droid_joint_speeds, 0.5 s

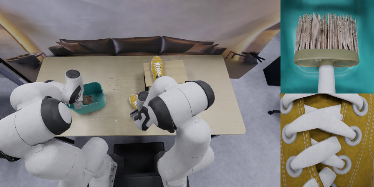R joints 18 18 5 -158 -16 175 54, 335 -54 29, 0 0 -100, 49 -87 0, 78. L joints 57 8 -37 -145 40 147 108, 419 390 134, -6 27 -96, -97 -23 0, 17. Camera -14 -26 1065, 44 -1 -90, -4 -100 -1

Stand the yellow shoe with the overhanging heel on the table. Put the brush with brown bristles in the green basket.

[-0.35, -0.57, 0.47, -0.11, 0.49, -0.46, -0.37, 0.00, 0.00, 0.00, 0.00, 0.00, 0.00, 0.00, 0.00, 1.00]
